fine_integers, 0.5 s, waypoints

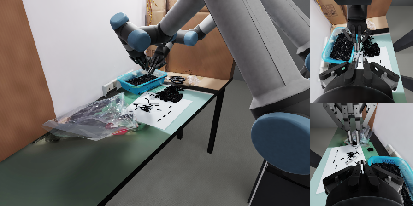R 729 -5 155, 3 74 -67, 100 -6 -2, 5. L 709 73 203, 0 -54 -84, -100 0 0, 15. Camera 87 813 549, 52 -69 -50, -80 -60 0
72948,-476,15507,-17836,-16687,-7792,492,70875,7284,20299,18985,-18913,5630,1487

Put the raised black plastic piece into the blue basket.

86472,-7810,6617,-23224,-13103,-8406,0,70899,7276,20318,18981,-18920,5640,1487
